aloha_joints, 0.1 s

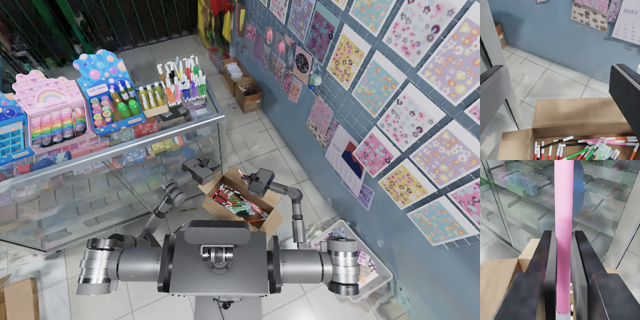R joints 110 -87 -92 -78 65 65 -70, 506 -85 -192, 45 81 -38, 87 -49 0, 6. L joints -97 -95 136 -123 2 71 -10, 525 76 -72, 64 -59 -49, -63 -77 10, 55. Camera -100 -39 1101, 48 -2 -88, 1 -100 2
[-1.696, -1.662, 2.375, -2.151, 0.044, 1.242, -0.182, 0.69, 1.912, -1.515, -1.605, -1.366, 1.127, 1.143, -1.216, 0.08]

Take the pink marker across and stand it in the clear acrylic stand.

[-1.647, -1.666, 2.433, -2.102, 0.057, 1.008, -0.094, 0.53, 1.935, -1.570, -1.550, -1.241, 1.368, 1.102, -1.449, 0.00]
